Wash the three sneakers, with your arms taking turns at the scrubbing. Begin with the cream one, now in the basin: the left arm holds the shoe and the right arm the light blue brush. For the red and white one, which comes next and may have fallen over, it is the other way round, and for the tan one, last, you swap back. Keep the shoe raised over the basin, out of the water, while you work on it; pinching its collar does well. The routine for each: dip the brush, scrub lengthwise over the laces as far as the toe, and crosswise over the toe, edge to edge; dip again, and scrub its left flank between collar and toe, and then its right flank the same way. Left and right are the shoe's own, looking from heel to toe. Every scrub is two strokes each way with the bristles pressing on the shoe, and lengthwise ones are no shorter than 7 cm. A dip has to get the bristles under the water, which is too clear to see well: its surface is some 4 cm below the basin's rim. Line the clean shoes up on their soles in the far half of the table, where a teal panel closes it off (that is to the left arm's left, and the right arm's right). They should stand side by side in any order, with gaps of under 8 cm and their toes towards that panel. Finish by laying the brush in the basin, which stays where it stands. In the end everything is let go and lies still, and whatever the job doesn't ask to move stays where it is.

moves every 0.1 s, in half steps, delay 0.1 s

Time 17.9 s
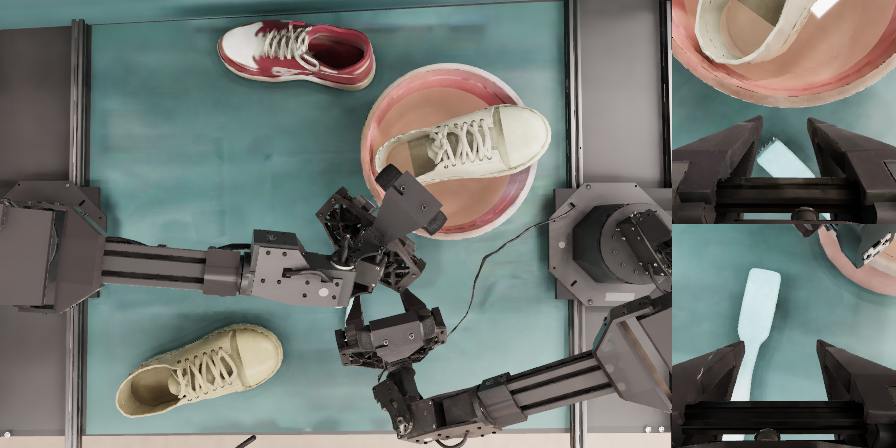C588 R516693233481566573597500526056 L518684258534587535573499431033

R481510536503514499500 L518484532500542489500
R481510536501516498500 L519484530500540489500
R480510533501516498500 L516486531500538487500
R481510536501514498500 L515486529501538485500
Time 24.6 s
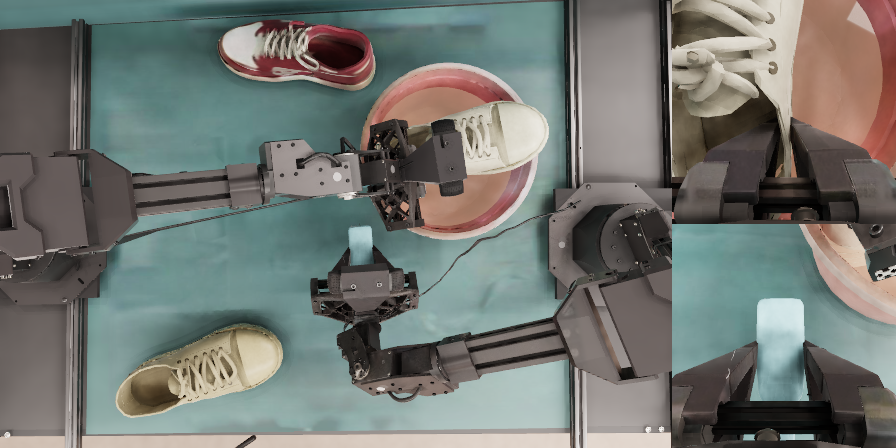C588 R511694248493568573599496513031 L534693275557582509515501401003

R556418499487468495490 L474360501522510485497
R564426510486466493490 L456370499528512487497
R569432520484466492490 L443392494531512492497
R569444527486468493490 L438414489529512496497
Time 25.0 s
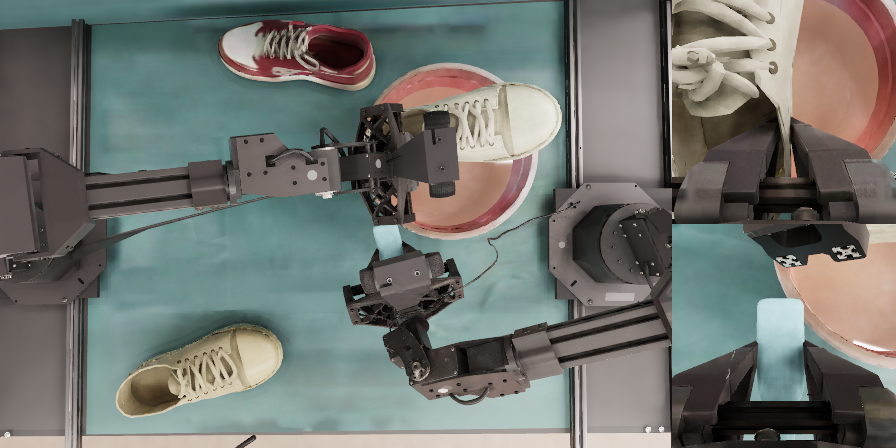C588 R521681249484574566594493532031 L528676278560578517511513401003

R567456532487472493490 L440426483527514495497
R556468533489478494490 L447438481523512495497
R554474538489480494490 L447448481523512495497
R554476540489478494490 L445454481525512496497
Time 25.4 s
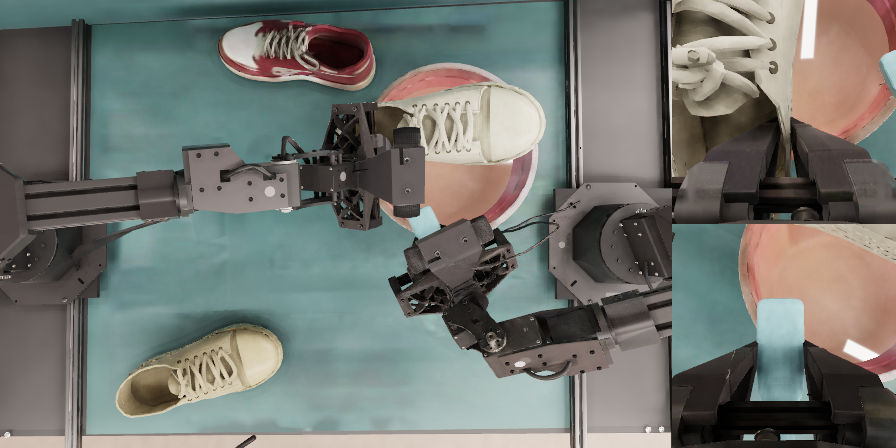C588 R533673254477579557587491548031 L519669278560576525505528404003

R552480540491480495490 L448458479523512495497
R550484543491480497490 L448466479525512496497
R552486546491478495490 L445470476527514497497
R545490541493482495490 L452472479525514496498
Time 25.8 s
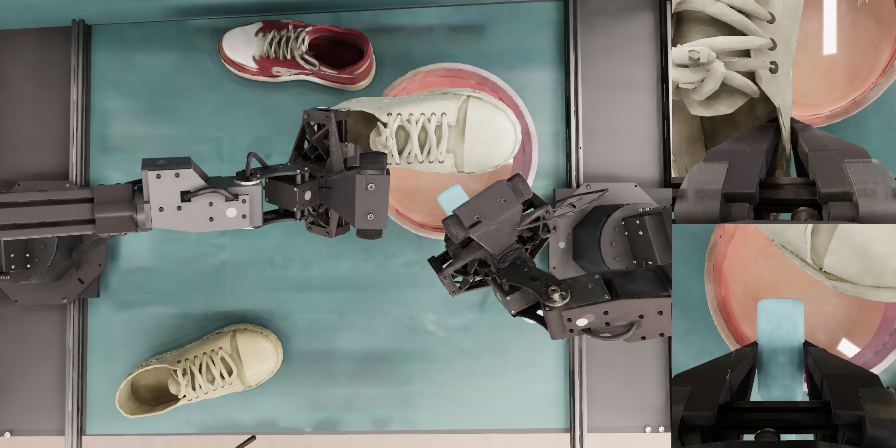C588 R542669261474583550581491558031 L511667277561573531500539408003

R545494546493484495490 L454476475527516497497
R544498550494480494490 L452480472530516498497
R532500541495486496490 L464480476524514498498
R527506544496488494490 L471482473528516499498
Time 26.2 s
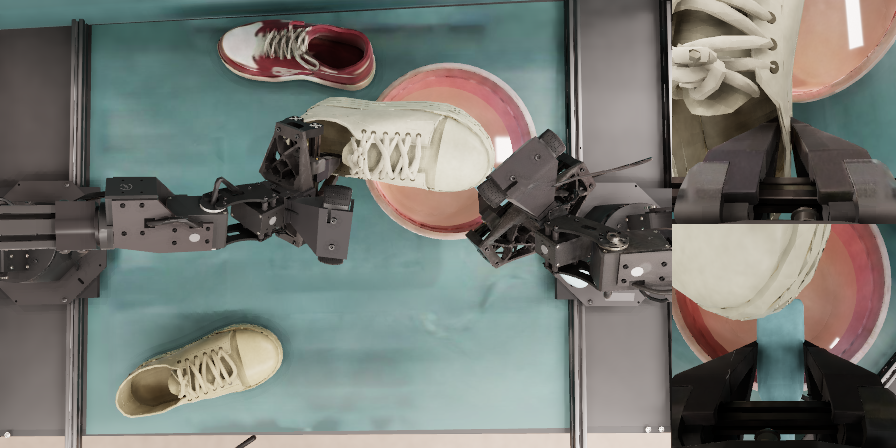C588 R552667271471586542573490568031 L502666275562568539492555417003

R524514547494482492490 L475482474533516497498
R517522559494482487490 L486478474537518496498
R507526564492484487490 L499478474540520495498
R491532562490482486490 L518480479540520495498
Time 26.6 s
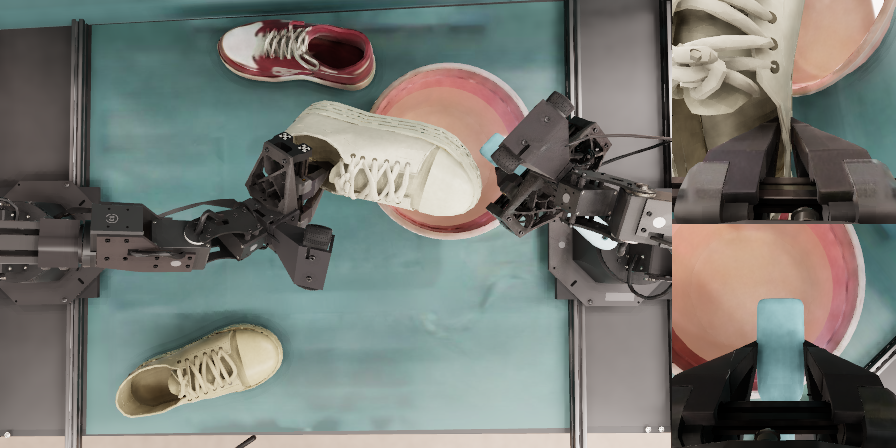C588 R557669280473589537564488576031 L499665273566560546485570430003

R478534562486482485490 L531486484542518496497
R461530561486482486490 L544496490539514499498
R453522553486484491490 L550504492534510499497
R454516545487488493490 L549498494527508497498
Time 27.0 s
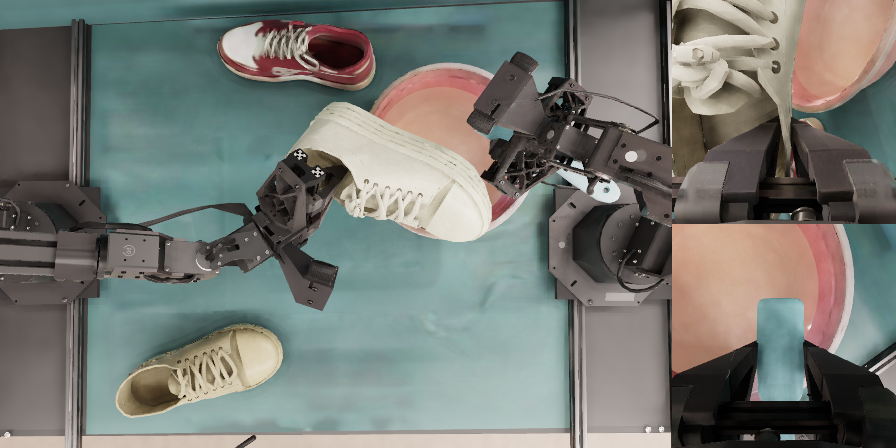C588 R556676291480594527553487584031 L504664272571548551479584450003

R459512538491490497490 L543492492521506495498
R463508533492490499490 L536492494517504495498
R467508527494492500490 L531492492515504495498
R470506523496494501490 L526490492510504495498
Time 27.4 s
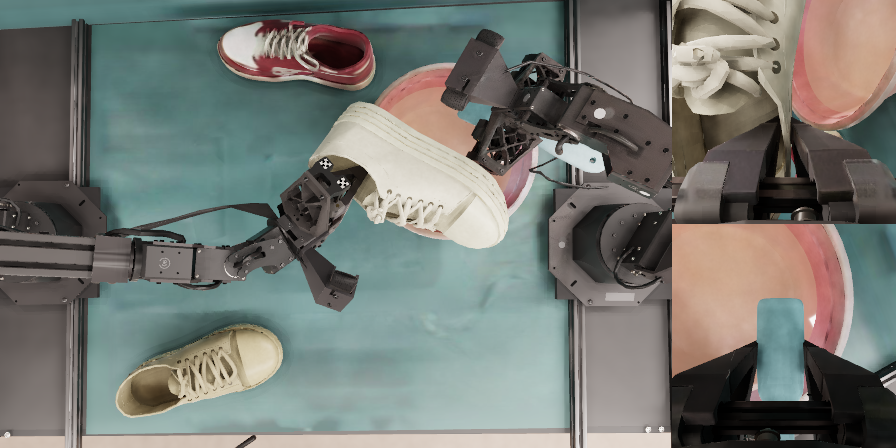C588 R552679296483596520546490588031 L511665272573542554477589462003

R472502520496494501490 L522488491508502494498
R474502518496496501490 L520488492508502494498
R474502518496496501490 L520490492508502494498
R474504518496496501490 L520488492506502494498
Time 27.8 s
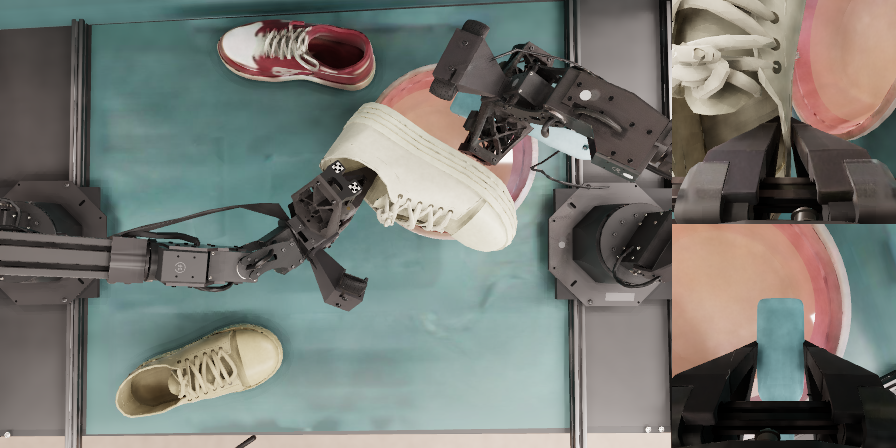C588 R549680299484597517543491590031 L514666273574539555477591467003

R478502515 L517488493506500496498
R481498512 L511486493504500495498
R485498507 L506486494
R485496507 L505486493
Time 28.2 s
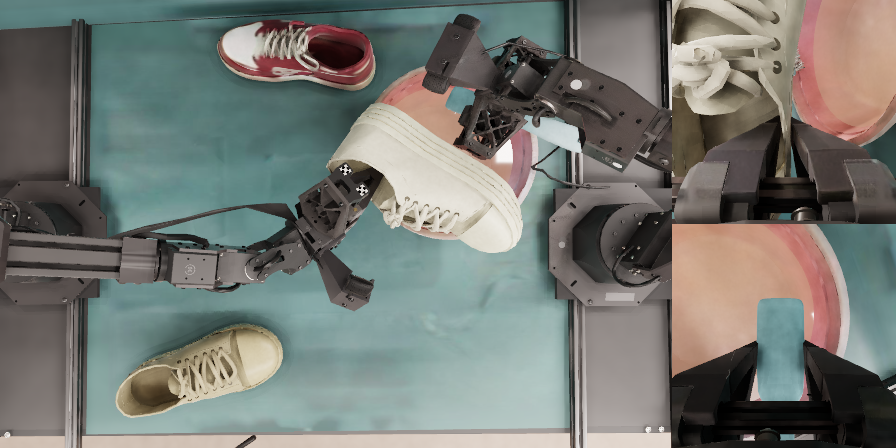C588 R548681300485598516542492590031 L516666273575537555477592470003

R485496507 L503486492
R485498505 L503486492
R488498504 L503486492
R492498504 L503490492
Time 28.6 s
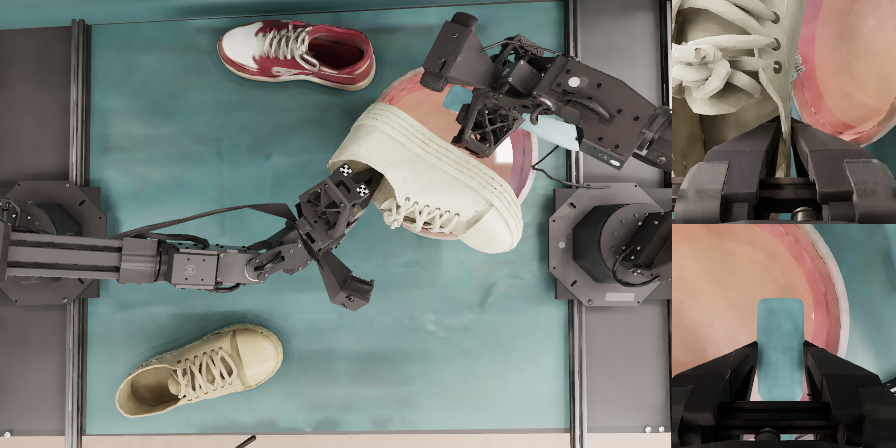C588 R547681301484598515542493590031 L516666273575536555477593470003

R497498503 L502490494
L501494496
L501496498
L500496500
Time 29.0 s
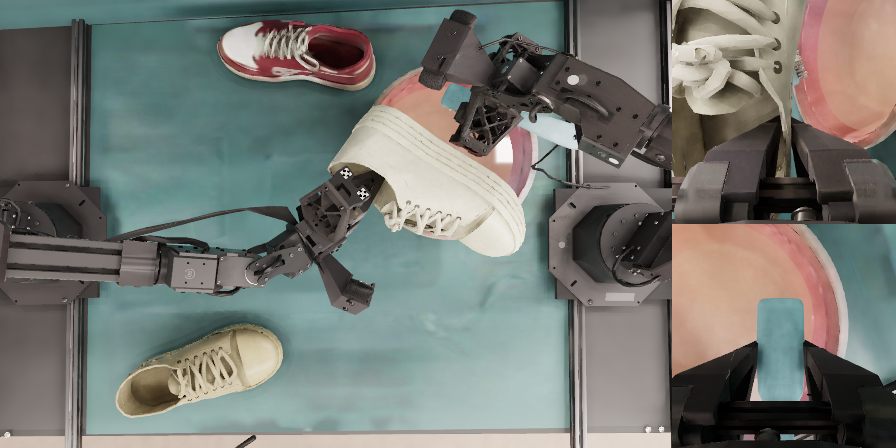C588 R546680301483597515542493590031 L516665272575535555478593470003

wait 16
R500526500
R498550499501498498490
R501570496
R504578495
R506576494498500495490
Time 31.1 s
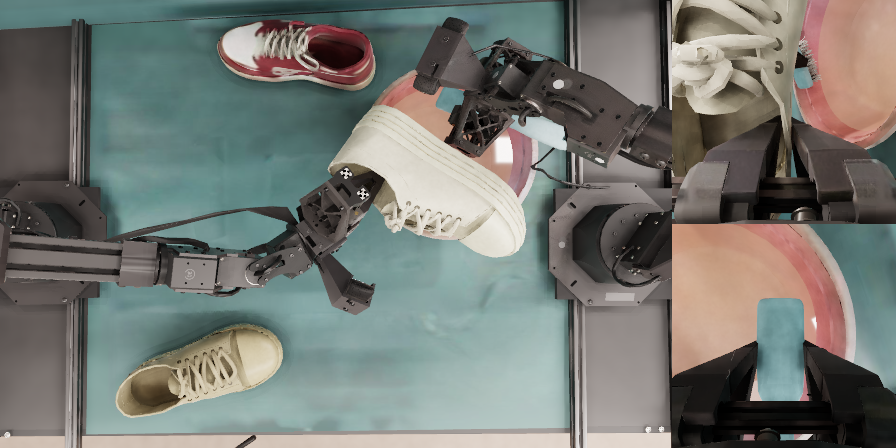C588 R546688302483597516541492591031 L516665272575535555478593470003

R506570494
R505554491
R505542491
R505526491
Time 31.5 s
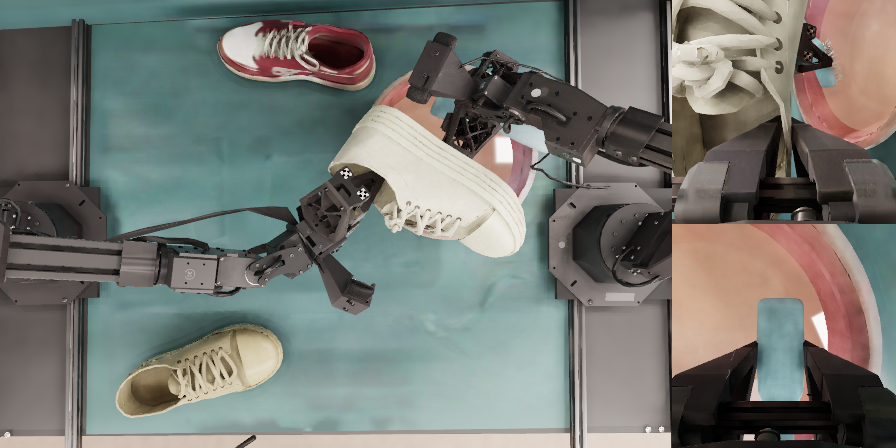C588 R546698302484598516541492591031 L516665272575535555478593470003

R505514491
R505498491 L486508504
R506486489 L472520507501500504498
R511462487504498499490 L456532510501500509498
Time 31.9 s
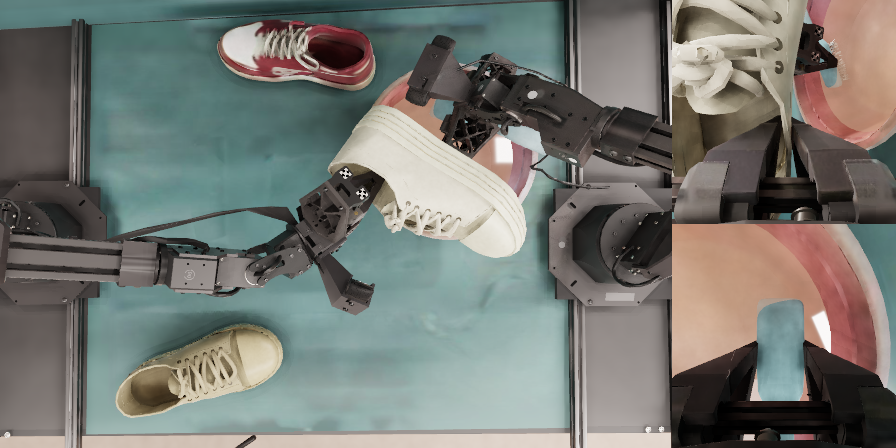C588 R546699302485598515541492591031 L516665272576535555479593470003

R512442485510496501490 L448530513501500509498
R518426479518492502490 L446528519500500506498
R525424473523490502490 L446528525500498506498
R529428461525488501490 L448524532500496506498
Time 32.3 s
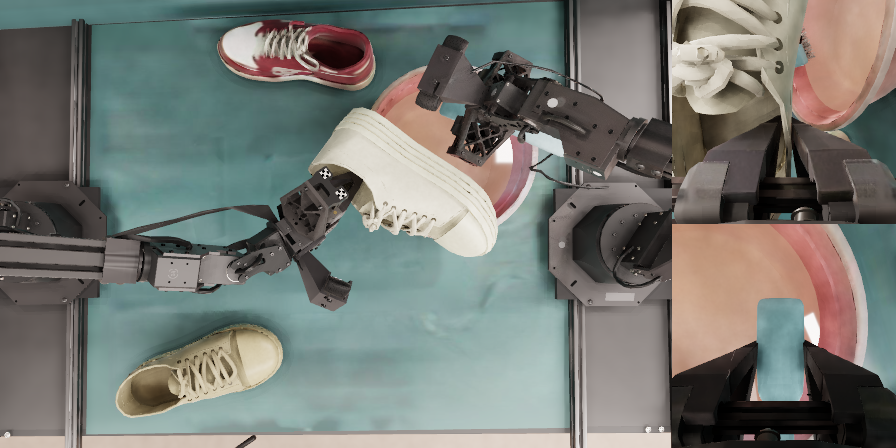C588 R548689300485596522539486591031 L509670272575538555475592471003

R532430458529486497490 L451520538501496504498
R521456469520490499490 L465514528
R520462467522490497490 L470508532499494502498
R524458462527488495490 L470506536500494500498
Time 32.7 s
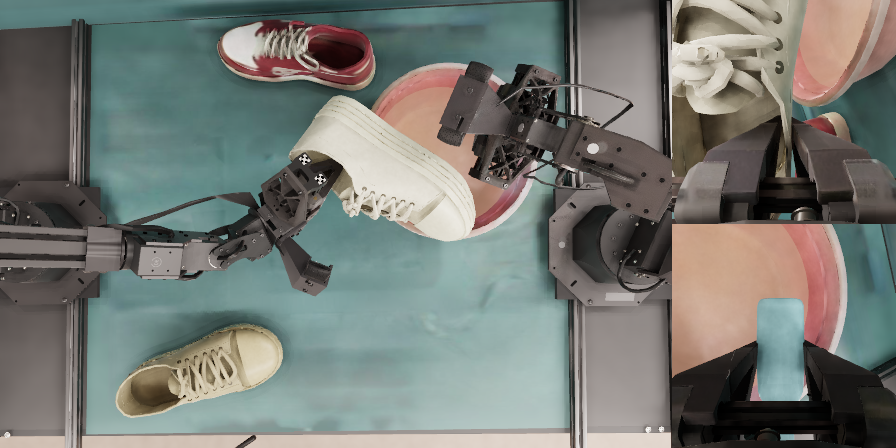C588 R552678295483592535532472590031 L503672277573539556474592470003

R521454448534482493490 L472496548499492497498
R519458445537480492490 L475492557499488496498
R515462446539480493490 L485484560498488493498
R512468447541480493490 L491480561498488493498
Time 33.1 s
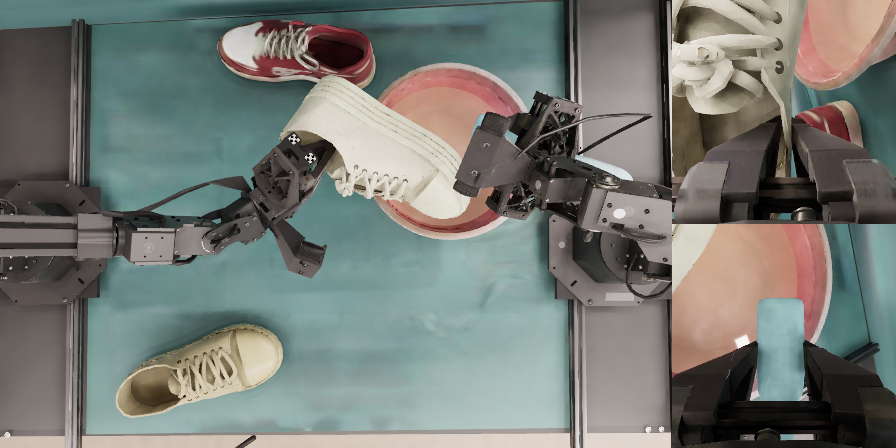C588 R555669286481584550523454586031 L500670284572537559478593469003

R505472449544482495490 L503474558499488491498
R500474451546482495490 L513464560500488487498
R495472456546482497490 L522466552500490487498
R492472457547484498490 L527478548499492491498
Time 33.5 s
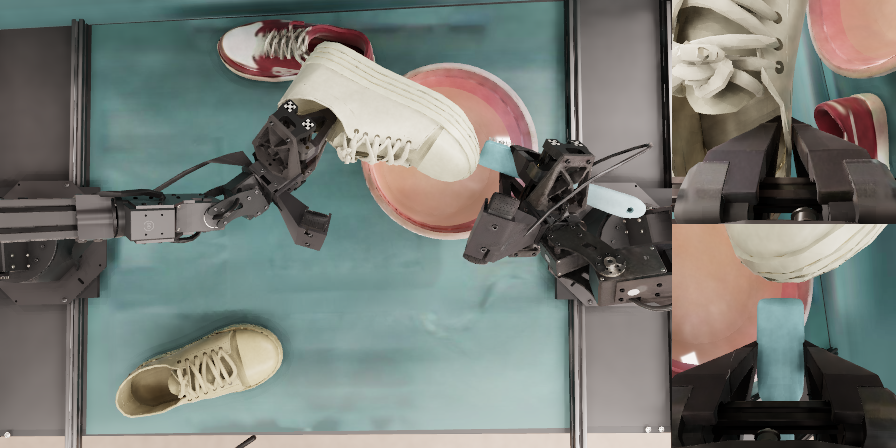C588 R555663277476570567513433573031 L501664293571532563487594468003

R488470462549486498490 L536496536499494496498
R485466465551486501490 L540502531501496496498
R483462475547488504490 L545510516504500499498
R485464484542490507490 L542512508
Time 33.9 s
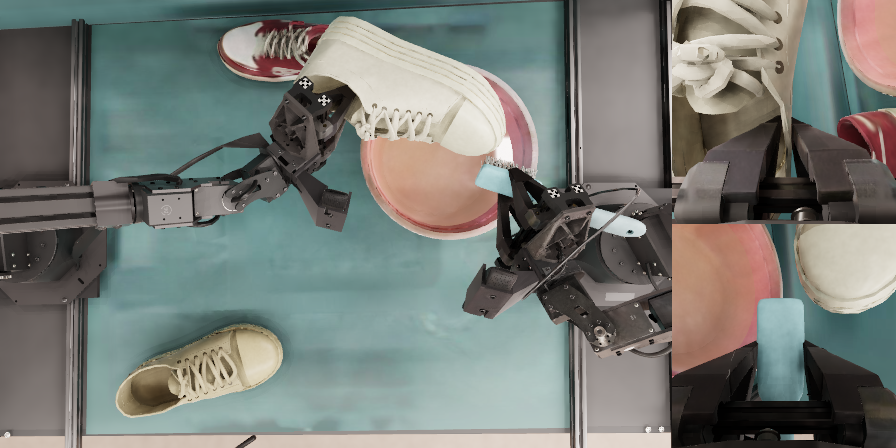C588 R552657269469550581507416554031 L508660298571528565492595468003

R486470491534494506490 L535514504504502501498
R489476494528496504490 L528514499
R491480497524496504490 L524516498503502503498
R492480497520496505490 L521514495
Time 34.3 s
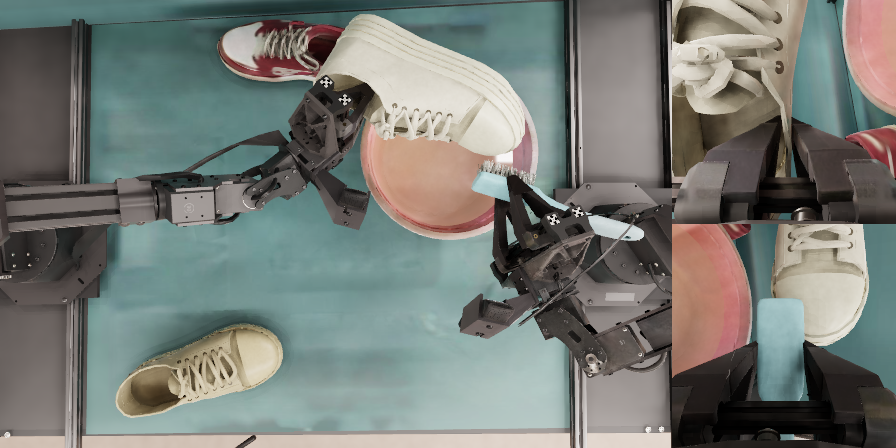C588 R550653267465535587507409540031 L513661299572526565492595470003

R492484497518496504490 L520516490503504503498
R492484497518496504490 L519514490503504503498
R492486497518496504490 L518516492
R495488496516496503490 L517514493501502503498
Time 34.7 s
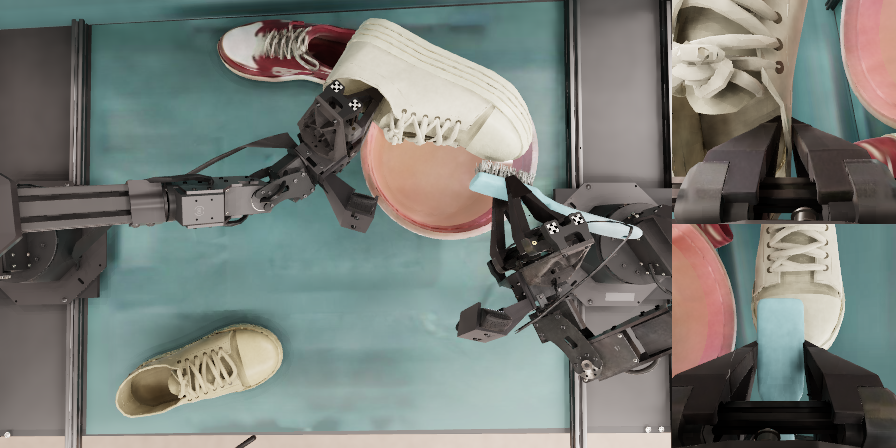C588 R548649267463526589508405531031 L516661298573525564491596472003

R497490497511496504490 L513514494
R501496498508498503490 L507514498
R500500500506498502490 L504510499
R501500498506498502490 L503512499
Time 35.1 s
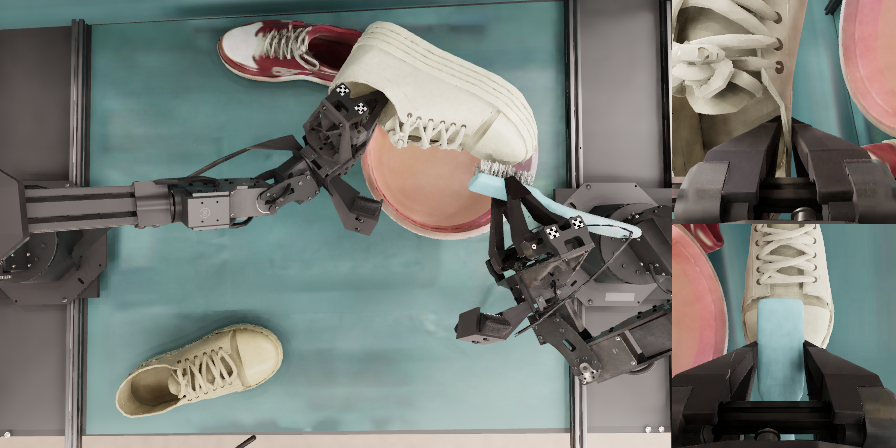C588 R548648267462523590508404528031 L517662297574525563491596473003

R501500498506498502490 L503512499
L503512499
L503508499
L503506499
L501504498
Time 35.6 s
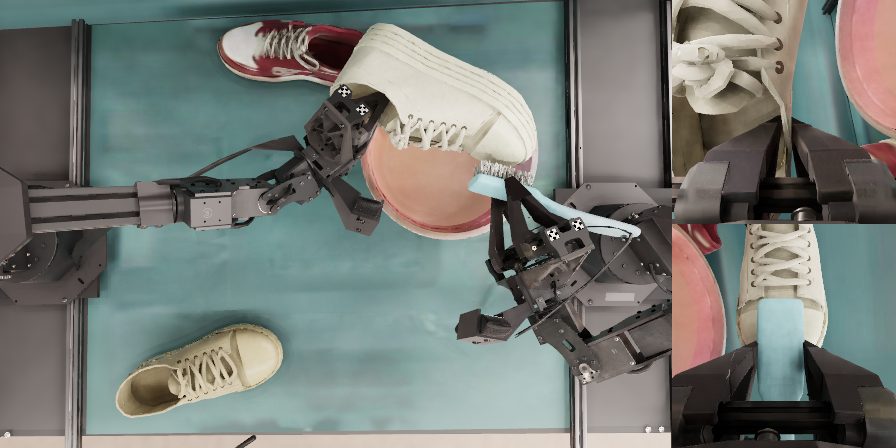C588 R548648267461521590508404526031 L518663297573525563490596473003

hold
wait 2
R506508524
R513518547
R502514543
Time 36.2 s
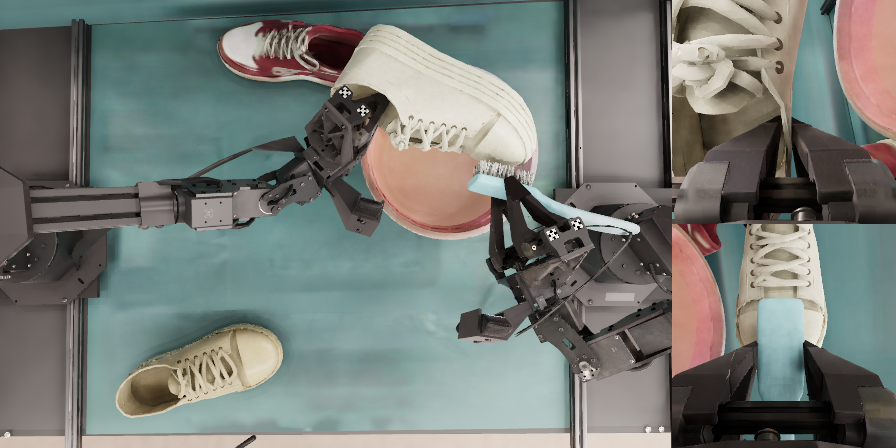C588 R548649267460520590508404525031 L518663297573526563490596473003

R487504529
R461498520
R441496523 L503498492
R425492526 L505498491
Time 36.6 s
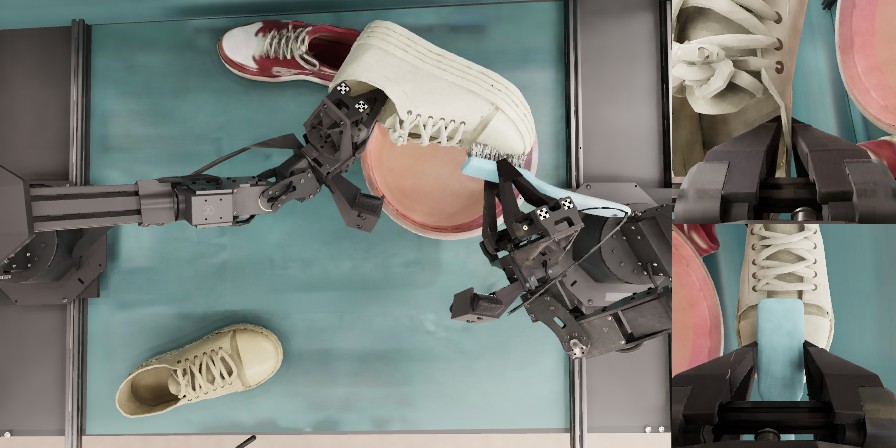C588 R545651273460520589508404525031 L517663298572526564490596472003

R418488526 L505500491
R437490522 L505498491
R441490523 L503500491
R434490525 L503500492
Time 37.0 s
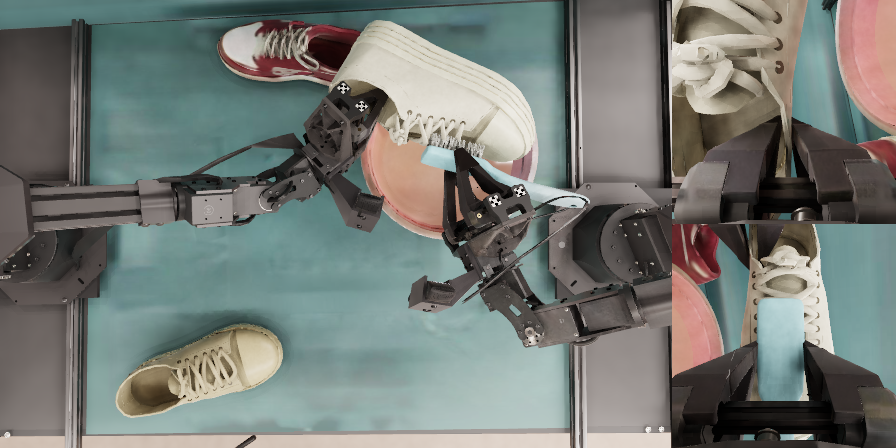C588 R532650275460520589508404525031 L517663298573526564490596473003

R443488524 L502500494
R458488521 L502500494
R488490515 L502500494
R511490510
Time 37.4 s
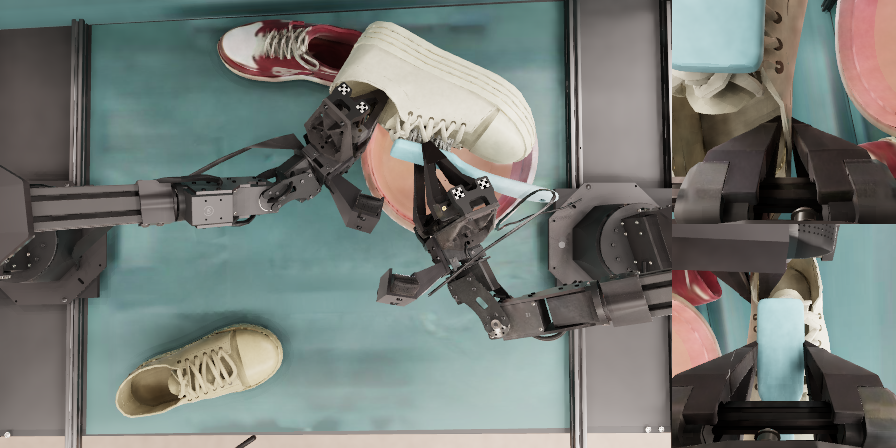C588 R524650277460521589507404526031 L517663298573526564490596473003

R540492501
R565494496
R586496497499506502490
R596498500499508504490 L495500507
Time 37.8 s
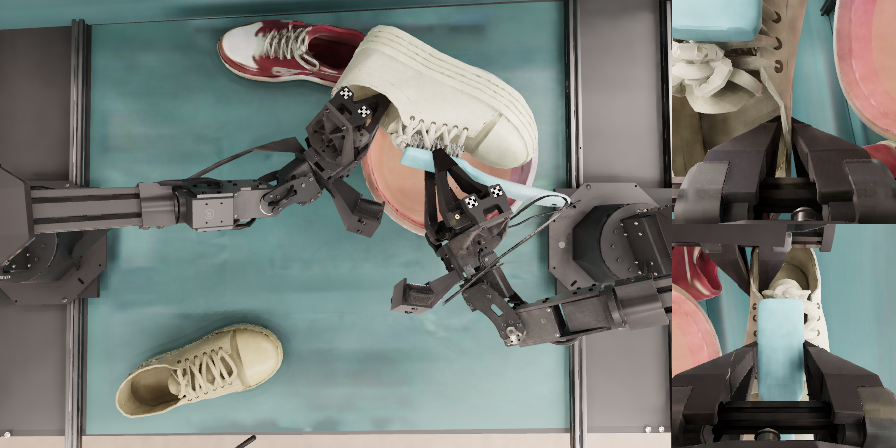C588 R527650275458520588506403525031 L518663297574526563490596473003

R575500503497508503490 L495500507
R571500502497508501490 L495500507
R577504498498508499490 L495500507
R568502499497508501490 L495500507
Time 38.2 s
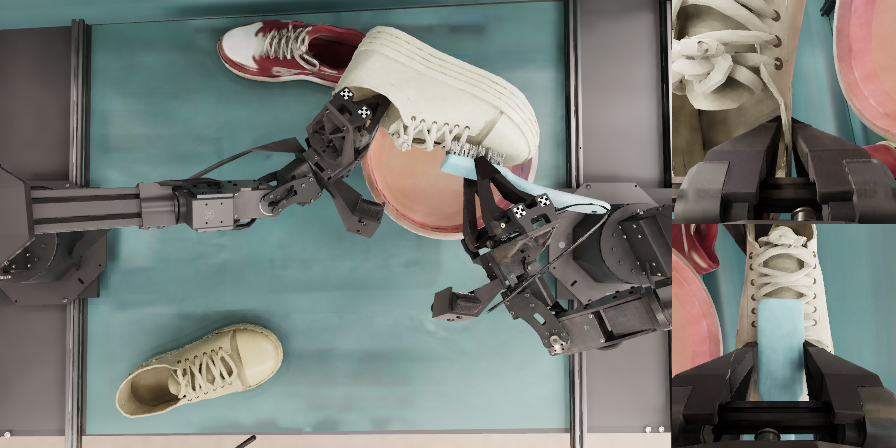C588 R539650273458519589507403524031 L518663297574526563490596473003

R552502502497506501490 L498502506
R521500507 L498498506
R498500512 L496502505
R466498518 L496500505
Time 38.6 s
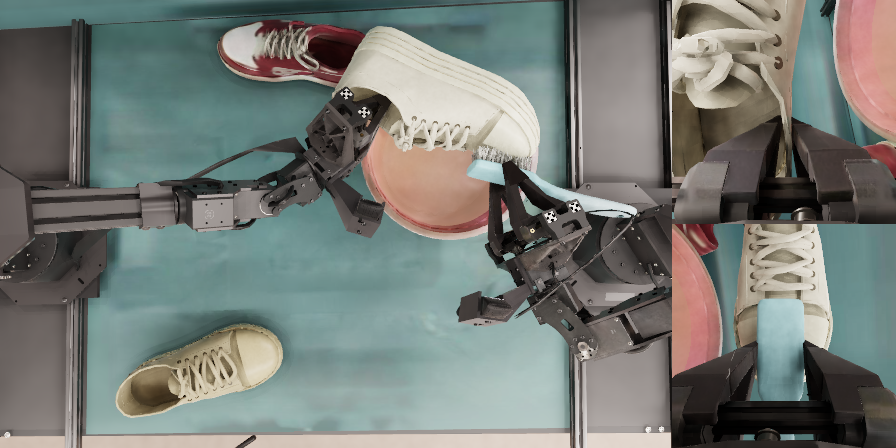C588 R548650272459519589508403524031 L518663297574526563490596473003

R441496523 L499498504
R425492526
R420490527
R437490522
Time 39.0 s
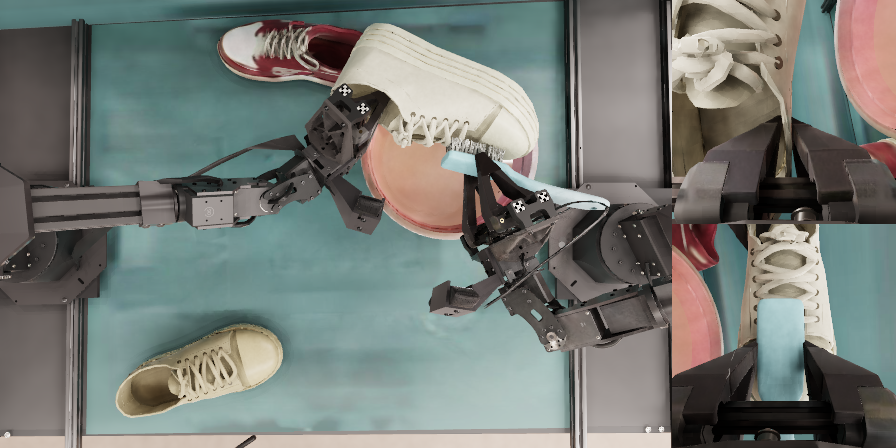C588 R538651275460520589508403525031 L518663298573526563490596473003

R439490523 L501500496
R434488525 L502500494
R443488522 L501502496
R458488521
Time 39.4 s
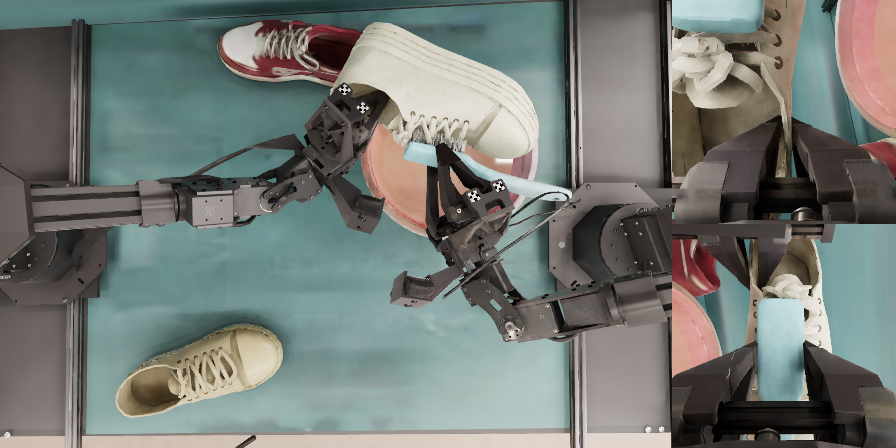C588 R527650277460520589507403525031 L518663298573526563490596473003

R488490515 L501502496
R511492510
R540492501 L501502496
R565494496
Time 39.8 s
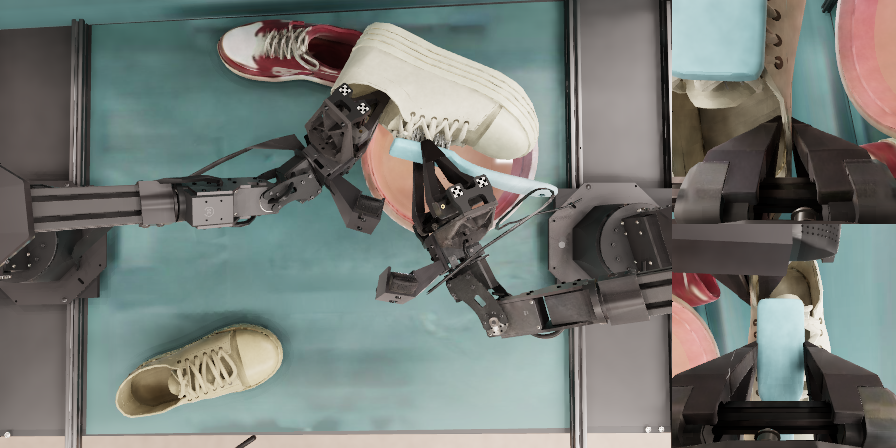C588 R524651277459520589507403525031 L518663298573526563490596473003

R585494494497506503490
R591498494497506503490
R571498498497506503490 L499498504
R567500496497506501490 L497502503
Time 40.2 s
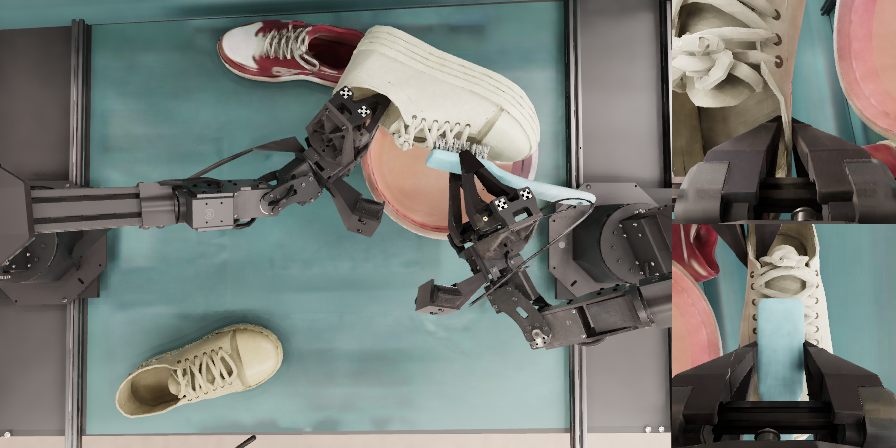C588 R536650274459519589507403524031 L518663297573526563490596473003

R572500494 L498500506
R565500496 L498500506
R549500498 L496502505
R503506484504502501490
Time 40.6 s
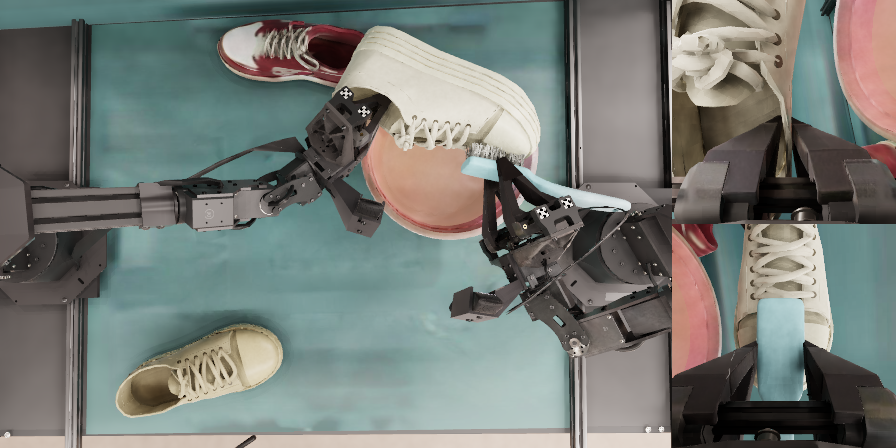C588 R547650273460519590508403524031 L518663297574526563490596473003

R471510473508500501490 L498500506
R454512467511498498490 L498500506
R469518479511500498490 L498500506
R488526492511500498490 L498500506
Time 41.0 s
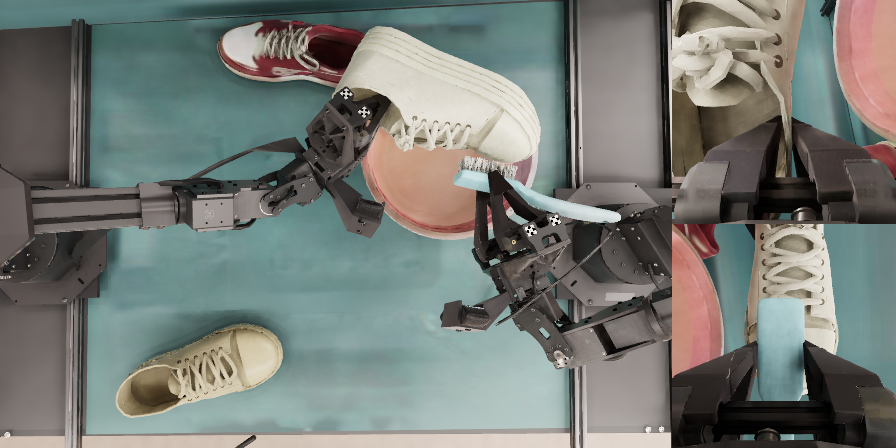C588 R544653269460515591506402519031 L518663297574526563490596473003

R499526502511502500490 L498500506
R502526505511502498490 L499498504
R504520506510502497490
R504516506507502498490
